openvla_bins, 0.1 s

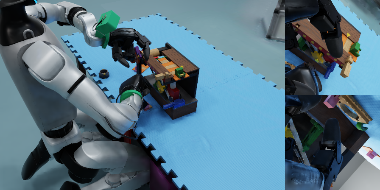R 0 25 962, 57 37 73, -41 -65 64, 25, tips 6 69 125, 3 103 118, -42 46 51. L -15 -103 835, 42 86 -30, -91 36 -22, 52, tips -8 -57 130, -9 -117 125, -46 -48 60. Camera 655, 0 -79 -62

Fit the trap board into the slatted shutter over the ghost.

130 128 130 128 128 128 85 128 128 128 128 128 128 128 128 128 128 128 128 128 128 128 152 128 128 128 128 128 128 128 128 128
